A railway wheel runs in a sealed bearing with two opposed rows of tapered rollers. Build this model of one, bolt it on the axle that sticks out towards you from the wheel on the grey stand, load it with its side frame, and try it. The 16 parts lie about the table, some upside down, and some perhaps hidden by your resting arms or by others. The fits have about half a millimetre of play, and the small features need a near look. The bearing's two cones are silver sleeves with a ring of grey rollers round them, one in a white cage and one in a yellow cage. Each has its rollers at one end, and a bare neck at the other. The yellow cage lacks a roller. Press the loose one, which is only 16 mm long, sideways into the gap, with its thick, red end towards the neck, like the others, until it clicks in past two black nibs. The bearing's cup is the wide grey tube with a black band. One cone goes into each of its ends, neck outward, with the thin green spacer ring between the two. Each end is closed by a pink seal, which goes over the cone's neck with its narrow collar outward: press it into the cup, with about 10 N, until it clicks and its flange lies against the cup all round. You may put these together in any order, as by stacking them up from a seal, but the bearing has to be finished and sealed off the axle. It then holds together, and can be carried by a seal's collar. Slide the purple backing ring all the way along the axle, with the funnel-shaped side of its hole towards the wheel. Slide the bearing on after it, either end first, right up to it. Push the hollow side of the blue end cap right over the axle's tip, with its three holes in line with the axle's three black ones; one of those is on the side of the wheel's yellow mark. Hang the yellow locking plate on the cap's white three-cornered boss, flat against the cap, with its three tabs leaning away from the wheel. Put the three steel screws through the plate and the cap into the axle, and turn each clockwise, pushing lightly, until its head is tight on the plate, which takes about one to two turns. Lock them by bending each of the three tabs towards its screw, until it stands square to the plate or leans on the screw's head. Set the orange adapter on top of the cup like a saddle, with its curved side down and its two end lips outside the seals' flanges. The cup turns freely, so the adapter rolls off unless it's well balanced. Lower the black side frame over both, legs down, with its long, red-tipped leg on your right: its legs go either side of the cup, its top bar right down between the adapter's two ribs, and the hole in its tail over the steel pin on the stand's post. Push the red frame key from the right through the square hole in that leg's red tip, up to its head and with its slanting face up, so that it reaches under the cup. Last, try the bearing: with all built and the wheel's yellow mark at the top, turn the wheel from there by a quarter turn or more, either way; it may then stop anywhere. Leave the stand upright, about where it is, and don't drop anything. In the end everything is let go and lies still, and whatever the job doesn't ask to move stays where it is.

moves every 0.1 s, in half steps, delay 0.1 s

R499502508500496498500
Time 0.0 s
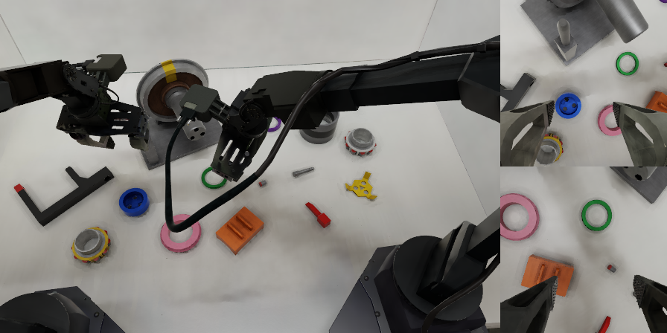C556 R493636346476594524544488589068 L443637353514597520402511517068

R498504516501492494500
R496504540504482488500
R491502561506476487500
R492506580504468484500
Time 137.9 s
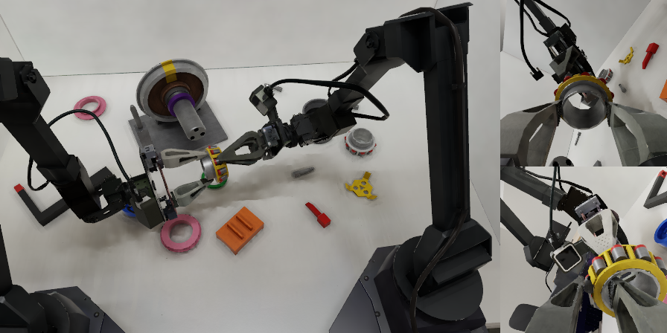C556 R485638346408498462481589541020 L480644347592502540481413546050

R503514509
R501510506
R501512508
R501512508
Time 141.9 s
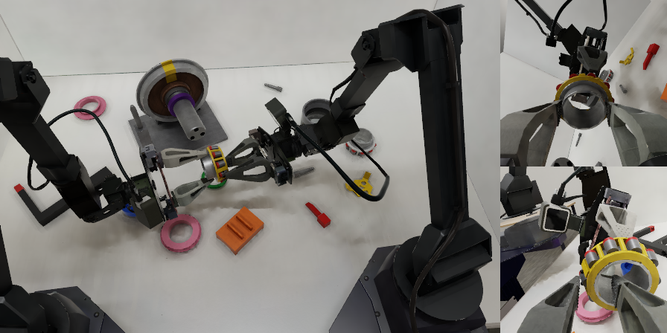C556 R487643344407499462463522590027 L481643347592501540481413546050

R501502492513500508500
R501500492
R501500492
R501496492
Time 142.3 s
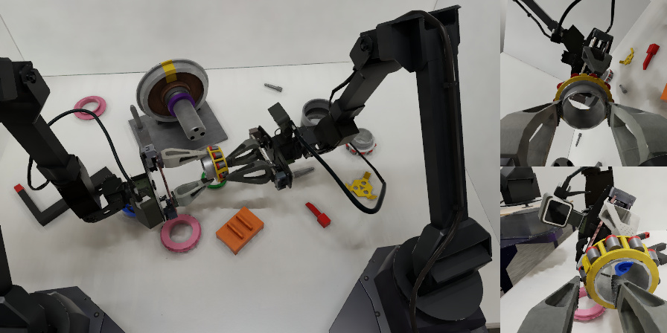C556 R487644344407499462463515592027 L481643347592501540481413546050

R501496492
R503498492
R501496492
R501498494
R501500496
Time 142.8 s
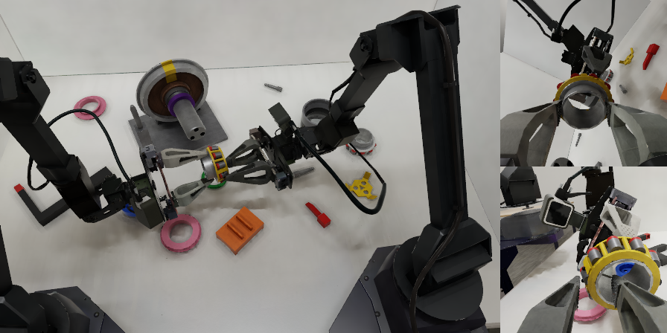C556 R487644344407498462462515591027 L481643347592501540481413546050

hold
hold
R503498496
R503496494504500501500
R503494492508500501500
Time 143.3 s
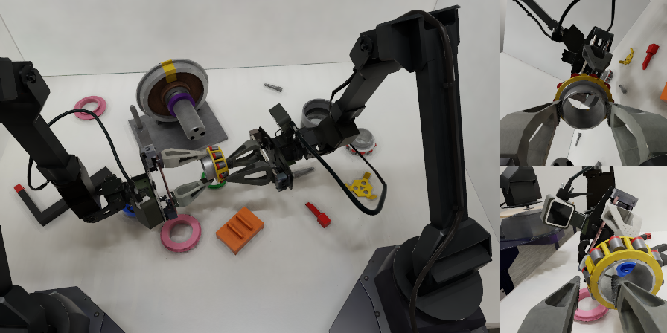C556 R488644343407498462462516591027 L481643347592502540482413546050

R503492492510498503500
R503492496508498503500
R502492500
R500494502506500503500
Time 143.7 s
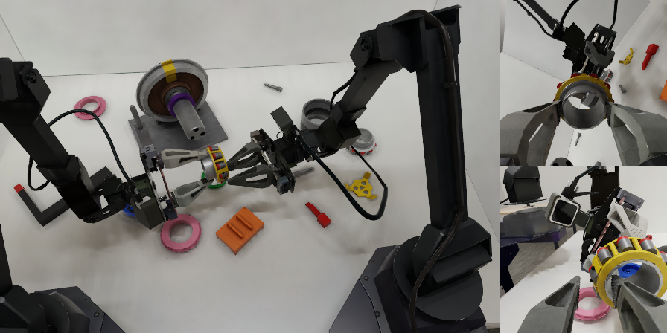C556 R488644342408498462462512592027 L481644347592502540482413546050

R500496502512500504500
R500498502521502507500
R500502502529502510500
R500506502536502514500
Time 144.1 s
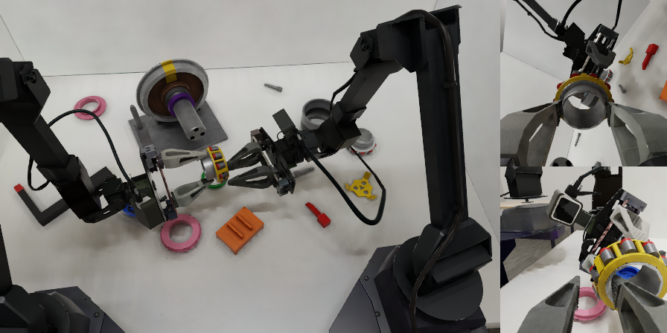C556 R488644342408498462462500592027 L481644347592502540482413546050

R499510504538502516500
R499514504540500516500
R497514504538500516500
R497512510540502516500
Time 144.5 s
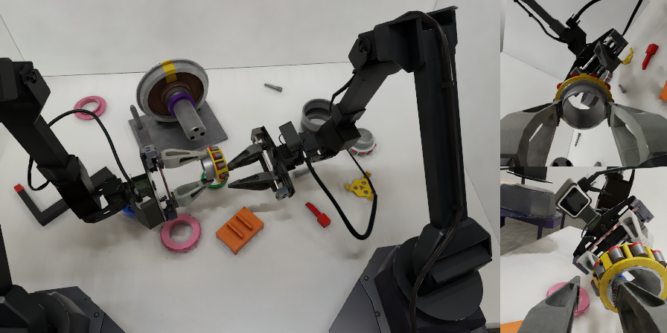C556 R488645341408498461463472589027 L481644347592502540482413546050

R496512512540502516500
R494512511540500516500
R494512511540500516500
R496508514536500514500
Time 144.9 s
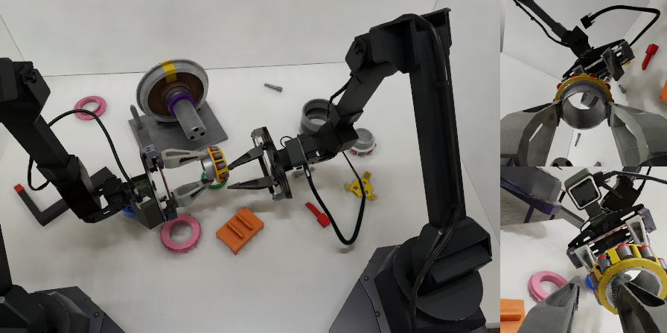C556 R488647342408498461468446578027 L481644347592502540482413546050

R496506514530500513500
R497506510521500507500
R497504510514502504500
R497502508506500503500
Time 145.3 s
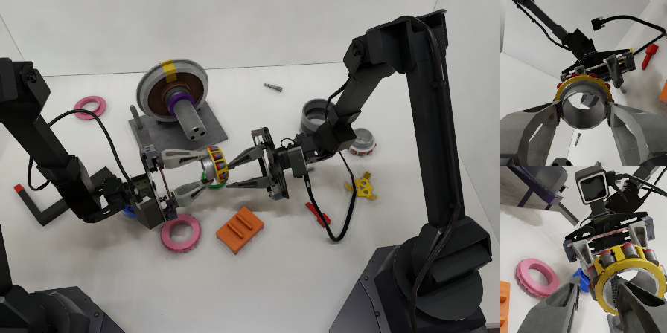C556 R487648343408498461472433569027 L481644347592502540482413546050

R497502506
R497502506
R497500506
R497500506
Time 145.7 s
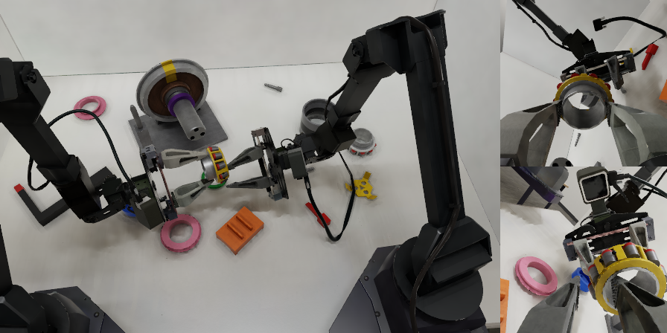C556 R487648343408498461473433569027 L481644347592502540482413546050

R499500506
hold
hold
hold
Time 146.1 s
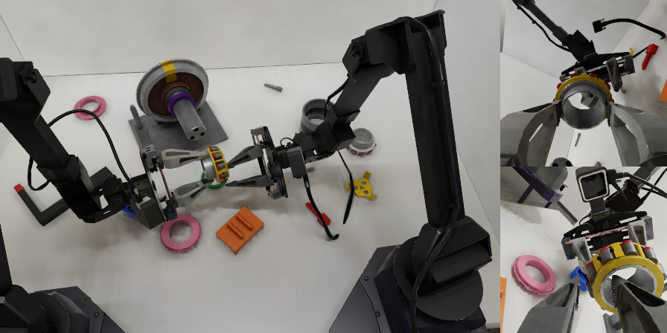C556 R487648344408498461473432568027 L481644347592502540482413546050

hold
hold
R500500500500500500474
R500502498500500500474
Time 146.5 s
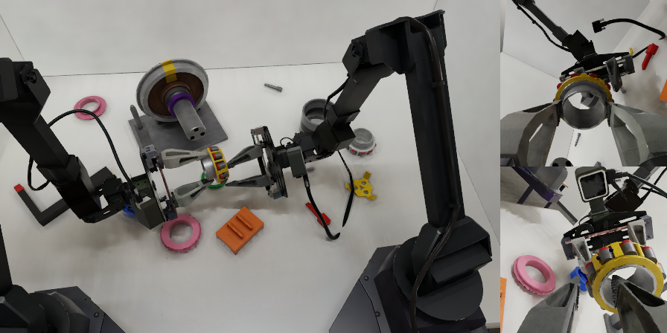C556 R487648344408498461473433569020 L481644347592502540482413546050

R500500500500500500488
R500500500500500500490
R500500498502500500490
R500498500500500500490
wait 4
L500500500500500500514
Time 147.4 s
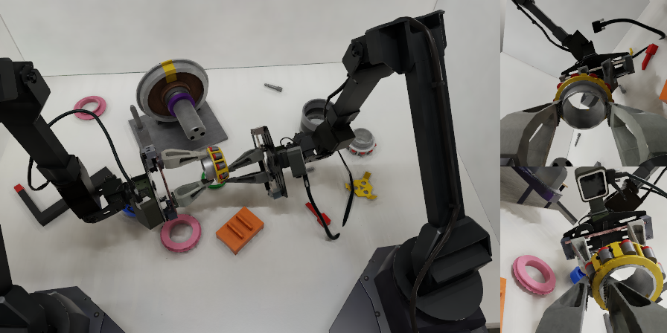C556 R487648344408498461473433569011 L481644347592502539482413546050

L500500500500500500514
L500500502500500500512
hold
hold
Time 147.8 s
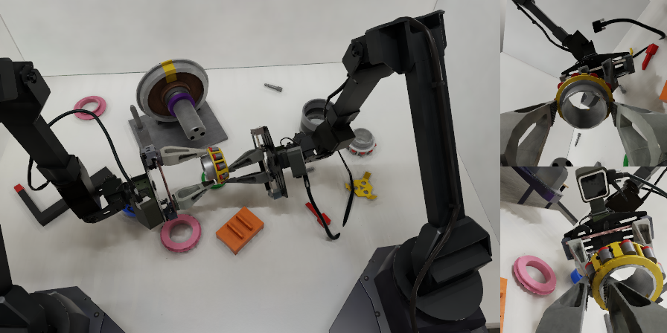C556 R487648344408498461472433569011 L481644347592502540482413546062

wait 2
L486500496
L475500488
L466500487
L462500484
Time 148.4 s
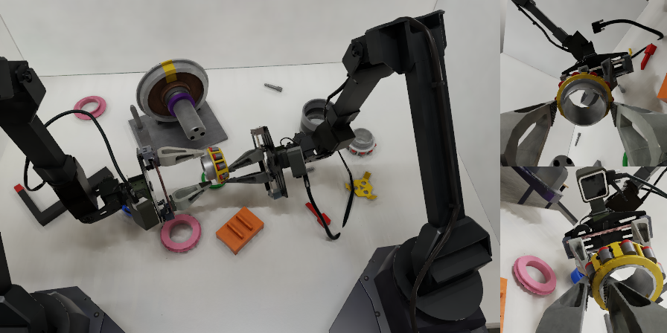C556 R487648344408498461472433569011 L479644346592502539482413546062

L468500483
L474500486
L482502485
L484500485
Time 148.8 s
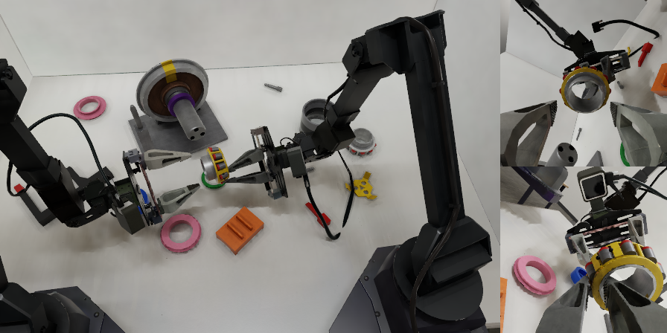C556 R487648344408498461472433569011 L473644345592501539482413546062

L486500488
L486500488
L484500487
L487500490
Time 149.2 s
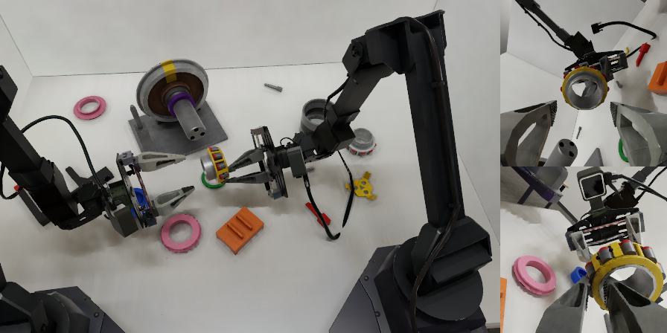C556 R487648344408498461472433569011 L471643343592502539482413546062

L491500493
L497500493
L499502494
L499500494
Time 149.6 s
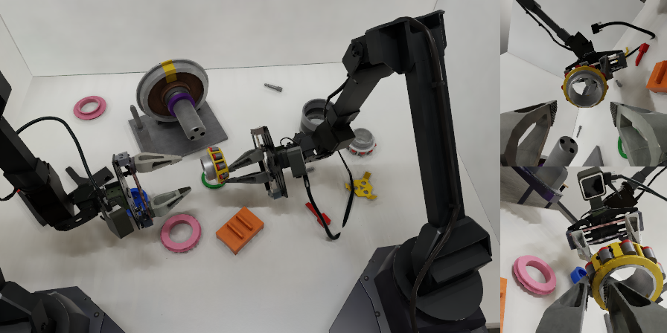C556 R487648344408498461472433569011 L470643343592501539482413546062

L499500494
hold
hold
hold
hold
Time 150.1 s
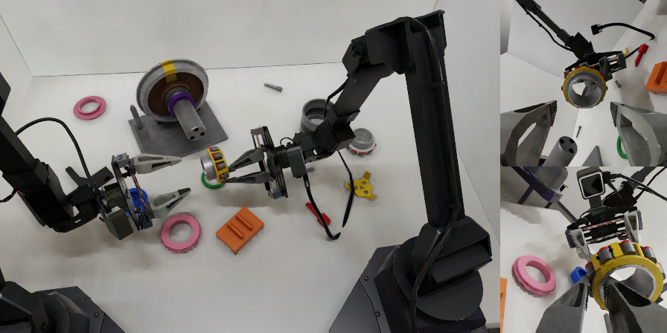C556 R487648344408498461472433569011 L469643342592501539482413546062

hold
R504494501505502497490 L495498503499498504500
R508490499507506495490 L489496504497496508500
R517474494514512490490 L474488508491490517500
R526466490519516485490 L462482510488486523500
R537460485523520479490 L450480509486480528500
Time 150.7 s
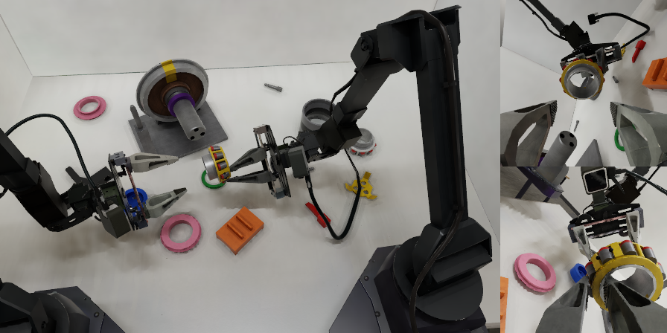C556 R489646343406504465472431567011 L467643343590509542485414549062

R542464478526522476490 L443484505483474532500
R535480485526522474490 L439486501483470532500
R523496495527522472490 L435490500483468530500
R504512517525524471490 L432496508486466528500
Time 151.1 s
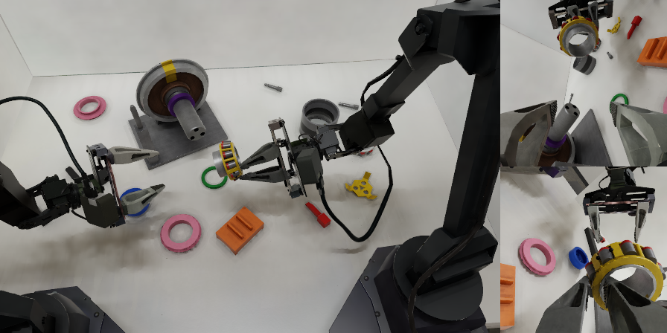C556 R495640341405523479469425559011 L457640343579529554493417556062

R487524534525524471490 L431502518488464528500
R473528544523524471490 L430506532488462525500
R468528550523524471490 L429506544490460525500
R470522552521526471490 L426504547489458521500
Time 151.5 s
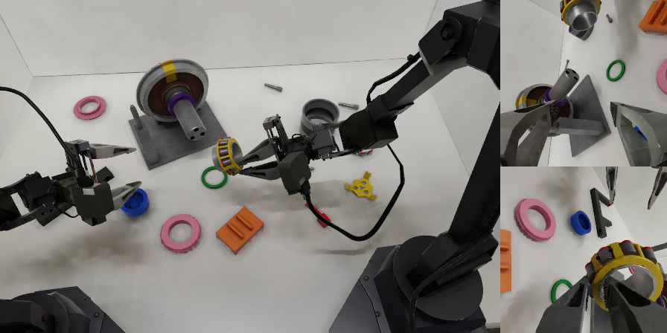C556 R494643347409542498464424553011 L445640346560546566494421561062

R469516556521526471490 L424498549491458519500
R472510554518528472490 L426490549493458517500
R474506553516528472490 L424484549494456515500
R476500541512528472490 L425478543492456511500
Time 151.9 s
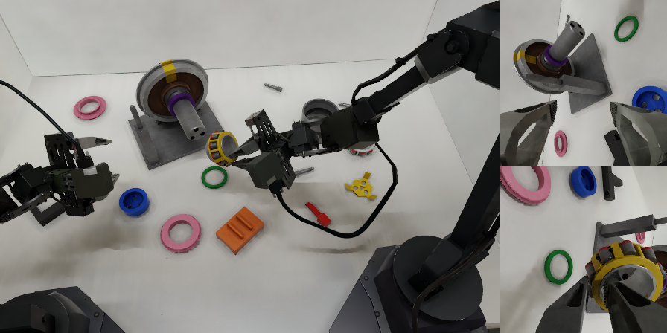C556 R490647355420557518458426552011 L432642351536557574487424564062

R479498531508530471490 L428472538495456509500
R483496516505528470490 L428466532495454507500
R485494504501528470490 L433466526493454503500
R490492486495526469490 L438464519494454499500
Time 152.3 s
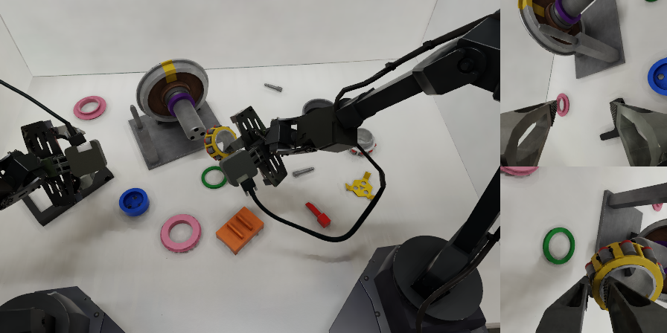C556 R489649358440572534454434559011 L418639355508564576472428563062

R490492470490524470490 L439462513494454497500
R493490450484522471490 L446462506495456495500
R495490437480520471490 L451462501495456493500
R495488426476516474490 L462462496495460491500
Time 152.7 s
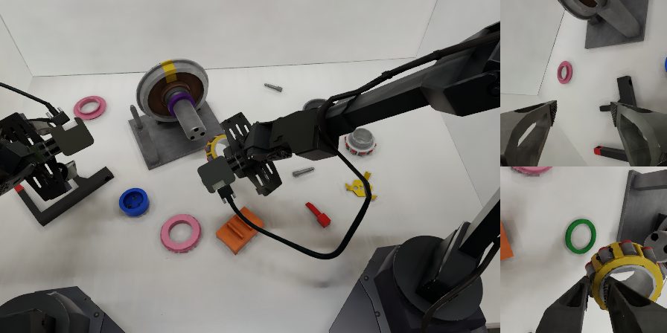C556 R491649350462586535452449571011 L408636353489569572453433557062

R494488420475510476490 L471464494493462491500
R491488440482506483490 L480468499497472491500
R472496445481502481490 L484468496496472487500
R456502445477502478490 L488466488494466483500
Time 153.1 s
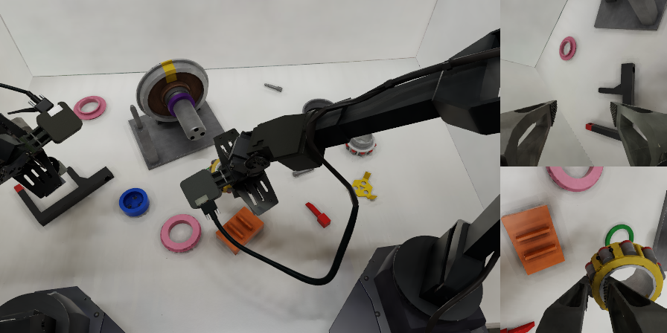C556 R491648338476594525451466580011 L403633349478573564439438550062

R460506457482500483490 L493470495498474486500
R451520466484496485490 L501474496498480488500
R437530474484496483490 L503472492496478487500
R427536473482496483490 L505472491496476485500
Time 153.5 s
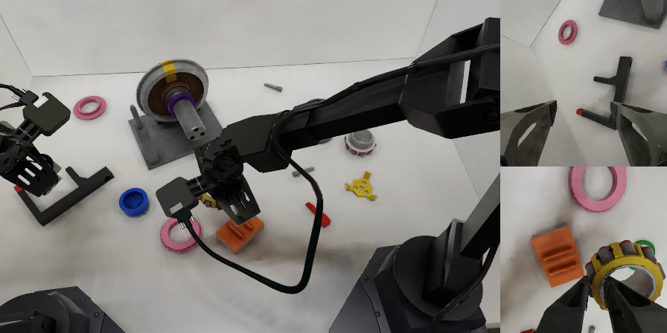C556 R486650331485598515450480584011 L402631344475578558428445543062

R426540468482496483490 L510472485494476483500
R426544465482494483490 L513470480493474479500
R439536473486494488490 L515472484495478481500
R453528477489494490490 L523472481493478479500
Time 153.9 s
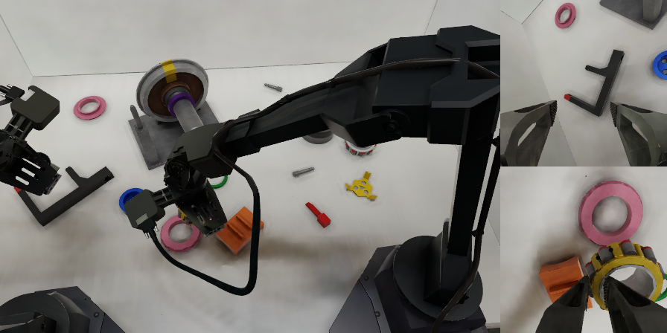C556 R475657326496600504449495586011 L403630338475584549417455534062

R462522482491496493490 L528474476491476476500
R470512487494494497490 L524474487495484481500
R481506493498494500490 L523480495495482481500
R484500498 L525486496491476476500
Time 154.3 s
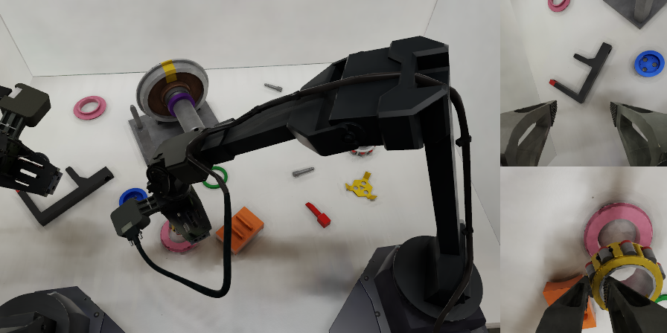C556 R471661323500600499449501586011 L407628332480589540409468525062

R486498498 L522494501488470474500
R486498498 L519498509486468474500
R486498498 L516500515487470476500
R490500498 L514498516489472480500
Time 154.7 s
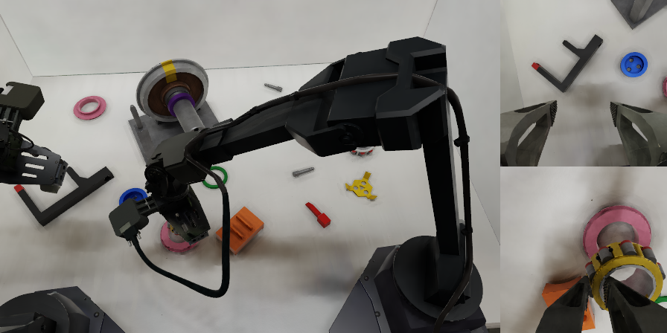C556 R470661323499600499448501585011 L411630330487595529402484509062

R496500497 L510496516490476484500
L509496518492478485500
L510496516490478484500
L508494515494482489500
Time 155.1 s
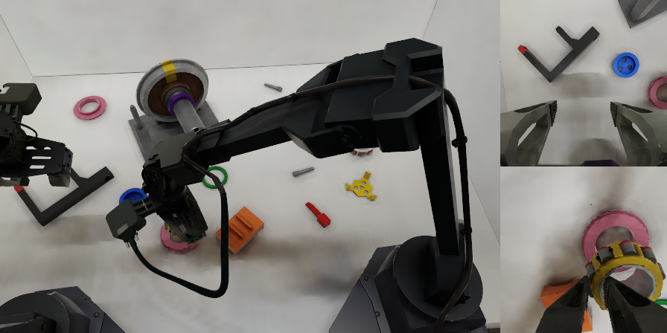C556 R469660323499600499447501585011 L413632330493598520400494495062

L504492517495488491500
L503490519497490493500
L501488518499492496500
L501488518
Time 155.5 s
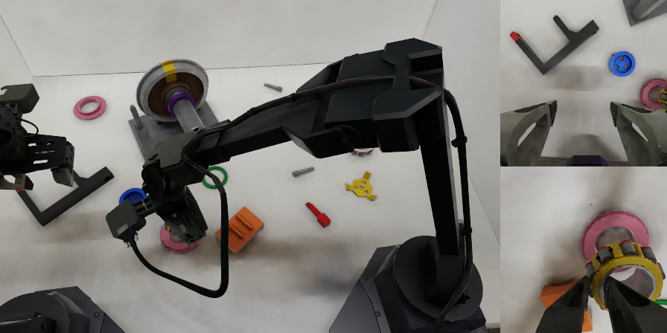C556 R469660323499600499447501585011 L414633329497599514401499487062

L499488518
L500486516
L499486518
L499486518
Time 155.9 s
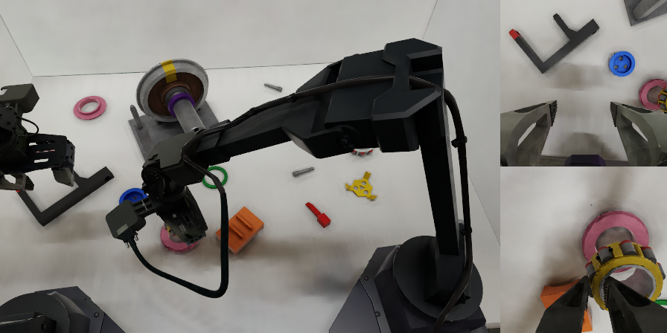C556 R469660323499600499447501585011 L414632330497599514401499486062

L500490512
L501494506
L501498504
hold
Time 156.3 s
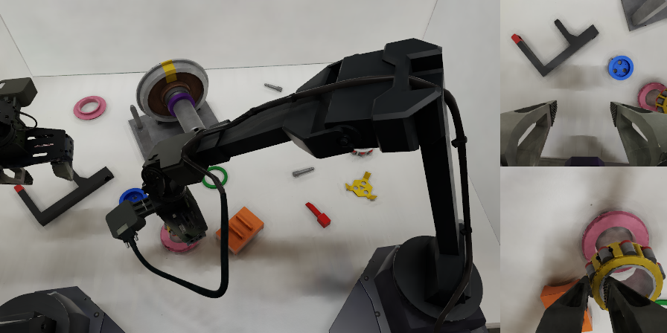C556 R469660323499600499447501585011 L414631331497599515401499486062

hold
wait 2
R496508497
R494516497
R489518494
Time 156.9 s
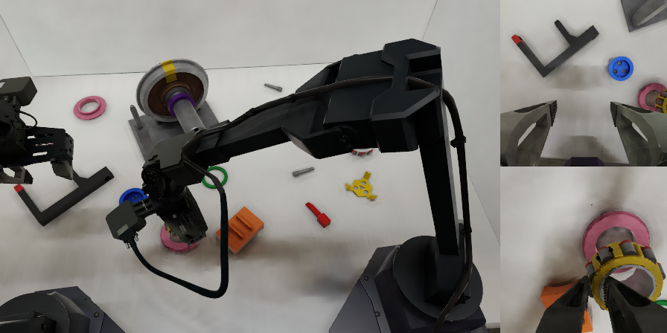C556 R469661322500600499447501585011 L414631332497599515401499486062

R490512497
R491510495
R488510496501500504490
R488512496
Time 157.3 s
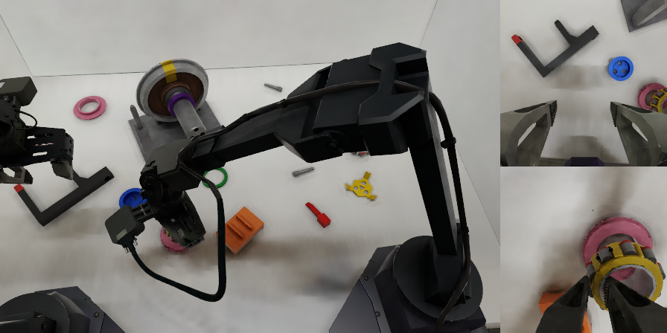C556 R468664322499600499446501584011 L414631332497599515401499486062

R491514495
R495510495
R496504497
hold
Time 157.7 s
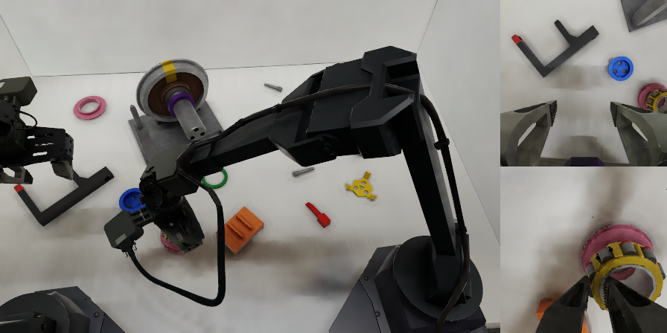C556 R467665321499600499445500584011 L414631332497599515401499486062

hold
R496500501
hold
R496502499
R498506500500502502490
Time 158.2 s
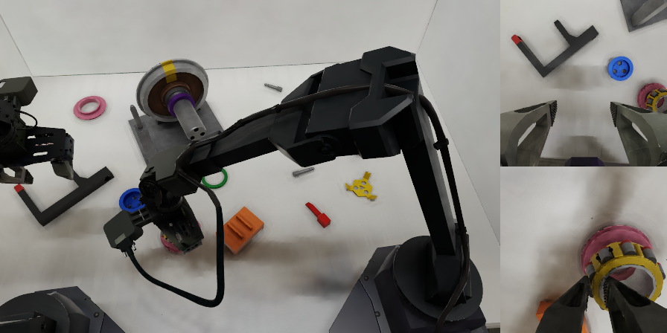C556 R467666321498600499446500584011 L414631332497599515401499486062

R498508500
R498514498
R502514498
R502510498
